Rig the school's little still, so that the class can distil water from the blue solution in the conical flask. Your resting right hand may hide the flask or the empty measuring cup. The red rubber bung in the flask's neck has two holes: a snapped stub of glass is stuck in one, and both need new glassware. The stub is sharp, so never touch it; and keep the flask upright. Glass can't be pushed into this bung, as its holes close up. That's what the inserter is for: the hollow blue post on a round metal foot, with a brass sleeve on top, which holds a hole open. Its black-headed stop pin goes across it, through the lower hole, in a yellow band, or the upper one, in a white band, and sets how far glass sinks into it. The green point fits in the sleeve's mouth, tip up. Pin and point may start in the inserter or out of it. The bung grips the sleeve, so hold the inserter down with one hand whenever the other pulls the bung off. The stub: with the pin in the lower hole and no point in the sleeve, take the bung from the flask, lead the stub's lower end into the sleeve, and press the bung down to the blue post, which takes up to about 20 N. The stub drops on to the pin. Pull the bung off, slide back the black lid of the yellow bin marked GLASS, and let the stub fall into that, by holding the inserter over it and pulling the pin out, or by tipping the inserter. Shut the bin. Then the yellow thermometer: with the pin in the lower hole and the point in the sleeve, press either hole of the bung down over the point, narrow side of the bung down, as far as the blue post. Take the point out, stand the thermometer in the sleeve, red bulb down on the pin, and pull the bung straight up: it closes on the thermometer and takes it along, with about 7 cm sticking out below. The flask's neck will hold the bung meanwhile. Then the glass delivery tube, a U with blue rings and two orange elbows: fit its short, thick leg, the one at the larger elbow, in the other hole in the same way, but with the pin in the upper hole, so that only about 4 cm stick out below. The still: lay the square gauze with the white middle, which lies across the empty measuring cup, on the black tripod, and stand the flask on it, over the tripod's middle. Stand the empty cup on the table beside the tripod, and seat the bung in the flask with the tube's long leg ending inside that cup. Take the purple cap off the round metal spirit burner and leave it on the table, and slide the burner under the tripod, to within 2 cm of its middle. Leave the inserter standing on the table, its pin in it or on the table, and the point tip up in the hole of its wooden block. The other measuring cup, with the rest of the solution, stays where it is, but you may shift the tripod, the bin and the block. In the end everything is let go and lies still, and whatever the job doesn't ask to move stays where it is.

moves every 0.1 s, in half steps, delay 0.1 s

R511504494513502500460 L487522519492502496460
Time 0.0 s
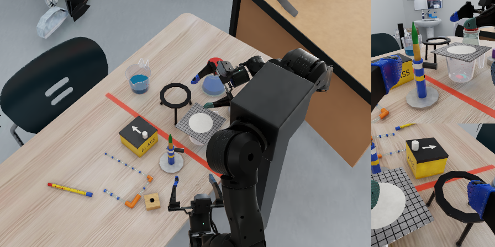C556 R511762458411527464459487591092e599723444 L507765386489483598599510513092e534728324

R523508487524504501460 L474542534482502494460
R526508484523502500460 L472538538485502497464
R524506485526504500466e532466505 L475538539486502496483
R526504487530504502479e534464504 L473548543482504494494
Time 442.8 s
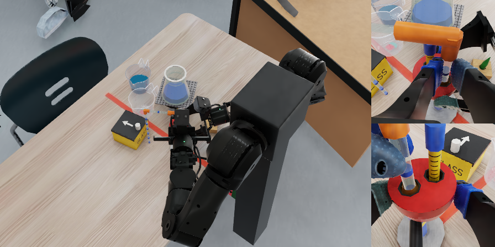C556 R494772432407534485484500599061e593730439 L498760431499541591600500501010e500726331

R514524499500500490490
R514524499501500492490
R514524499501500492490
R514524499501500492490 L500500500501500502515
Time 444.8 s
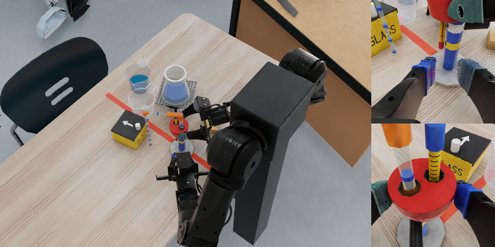C556 R494772432407535485484500599061e593730439 L497783415487526596599499514024e510731330

R514524499500500490490 L503524523507496502500
R514524499501500489490 L506528523506496501500
R514524499501500489490 L505524519504496499500
R514524499501500489490 L501518517
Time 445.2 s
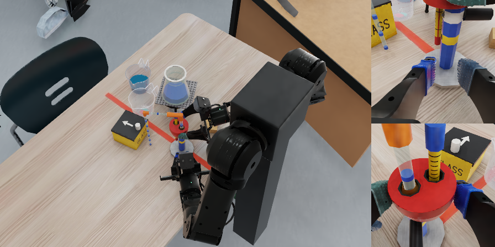C556 R494772432407535485484500599061e593730439 L498788419484523596599499517024e512735336

R514524499501500492490 L501514514503498500500
R514524499501500492490 L502510512
R514524499500500490490 L500510510504498502500
R514524499501500489490 L500510510
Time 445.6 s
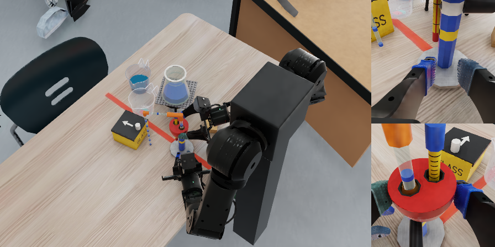C556 R494772432407534485484500599061e593730439 L499790420482521596598500518024e514738340

R514524499501500489490 L500512510
R514524499500500490490 L499506508
R514524499501500492490 L497502505
R514524499501500492490 L497498503
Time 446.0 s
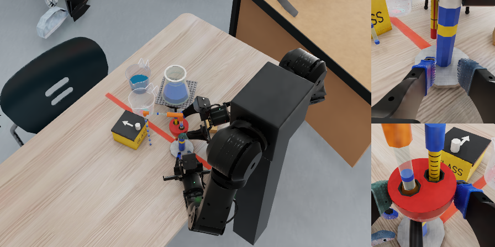C556 R494772432407535485484500599061e593730439 L500792422482520596598500519024e515739342

R514524499500500490490
R514524499501500489490
R514524499501500489490
R514524499502500490490
R514524499501500492490
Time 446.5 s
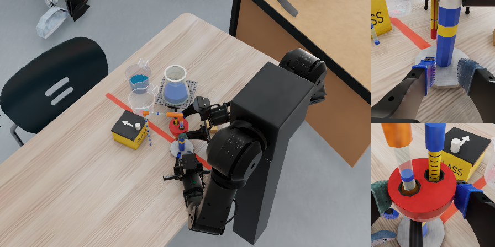C556 R494772432407534485484500599061e593730439 L499792422482520596598500518024e515739342

R514524499500500490490
R514524499500500490490
R514524499500500490490
R514524499501500489490 L500502500500498500518
R514524499501500489490 L500500500500498500518
R514524499501500492490 L497504518500498500510
R514524499501500492490 L495508532
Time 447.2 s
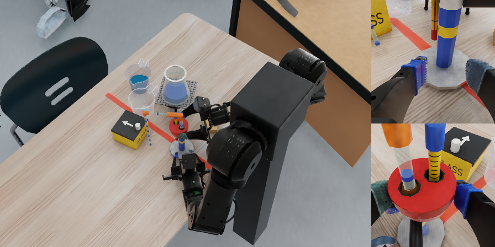C556 R494772432407535485484500599061e593730439 L499792422482520596598500519041e515739344

R514524499500500490490 L493504539
R514524499501500489490 L496502534
R514524499501500489490 L499502521
R514524499500500490490 L501504517
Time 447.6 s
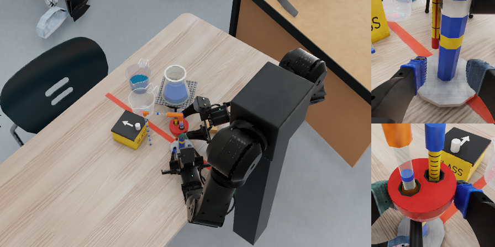C556 R494772432407535485484500599061e593730439 L498793428481519596598500519041e515741348

R514524499501500492490 L500504516
R514524499501500492490 L499504518
R514524499500500490490 L499502518
R514524499501500489490 L499502518
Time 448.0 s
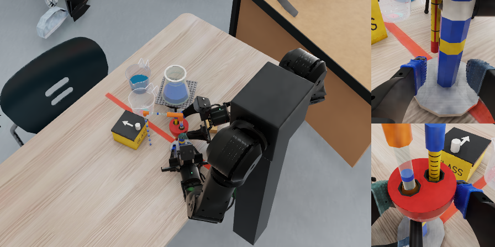C556 R494772432407534485484500599061e593730439 L497794431481520596598500519041e515741351

R514524499501500489490 L500502516
R514524499501500489490 L500502510
R514524499501500492490 L501502504
R514524499501500492490 L503500503
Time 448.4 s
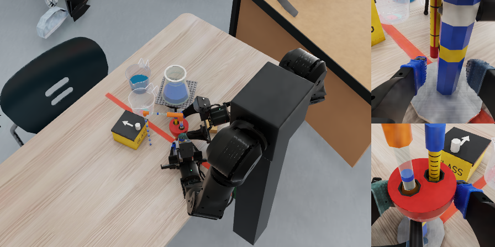C556 R494772432407535485484500599061e593730439 L497794433481520596598500519041e515741353

R514524499500500490490 L504500502
R514524499500500490490
R514524499501500489490
R514524499501500489490
R514524499500500490490
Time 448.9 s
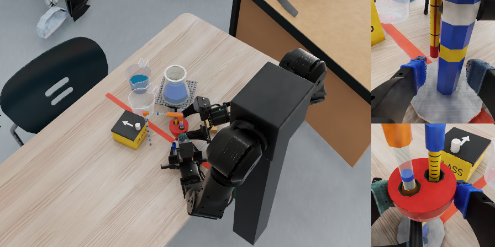C556 R494772432407535485484500599061e593730439 L497794433481520596598500519041e515741353

R514524499501500492490 L501500502500500500460
R514524499501500492490 L501500502500500500460
R514524499500500490490 L500500500500500500473
R514524499501500489490 L500502500500500500479
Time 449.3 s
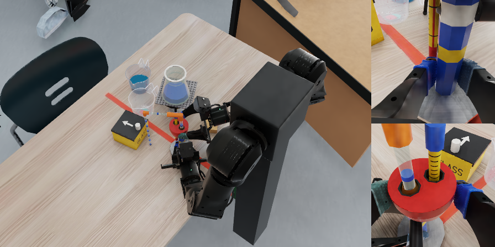C556 R494772432407534485484500599061e593730439 L497794433481520596598500519021e515741354

R514524499501500489490 L500502500500500500479
R514524499500500490490 L500502500500500500479
R514524499501500492490 L502516490493500498490
R514524499501500492490 L506530482486500499490
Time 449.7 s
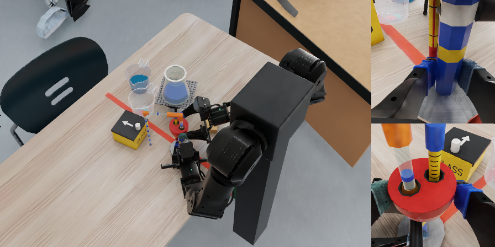C556 R494772432407535485484500599061e593730439 L497794433481519596598500519021e515742354

R514524499500500490490 L505526483489500499490
R514524499501500489490 L504524486489500499490
R506508501501500494490 L504524486489500499490
R494494502500500500490 L504524486490500498490
R497480503 L504524486490500498490
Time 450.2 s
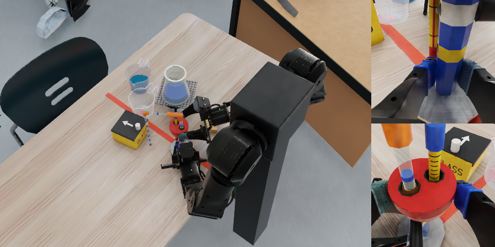C556 R494772432408535485484500599061e593730439 L497794433481519596598500519021e515742354

R500468503 L504524486489500499490
R500456503 L504524486489500499490
R496442501498500507490 L501524486487498497490
R490430498497500513490 L495524484489496499490
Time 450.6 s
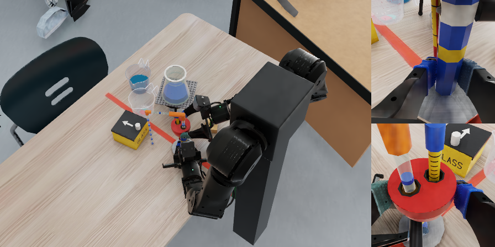C556 R497771432411542485484501599061e595729441 L500794434484520597599499517021e515742354

R486426496499500514490 L491524482489496499490
R487422497499500514490 L492524484489498499490
R487416500499500511490 L492524484489498499490
R488416502499500511490 L492524484489498499490
